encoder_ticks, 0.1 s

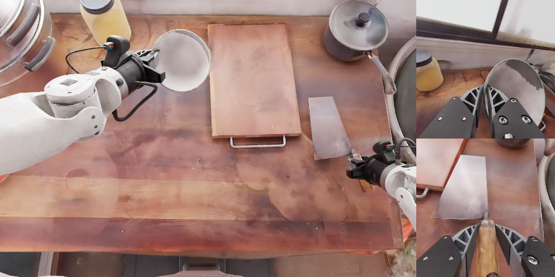R joints -24 18 -6 -115 81 30 1, 321 -439 54, 49 8 -87, 17 -98 1, 28. L joints 136 38 -127 -118 -130 -3 20, 526 106 266, 76 -42 -49, -35 -91 23, 5. Camera 140 -8 866, 29 -1 -96, 0 -100 1
1779,2248,1974,744,2972,2387,2058,28,3599,2485,601,708,568,2019,2277,5

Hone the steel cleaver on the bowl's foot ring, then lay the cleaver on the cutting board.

1804,2184,2025,731,2960,2442,2058,0,3599,2485,601,708,568,2019,2277,0
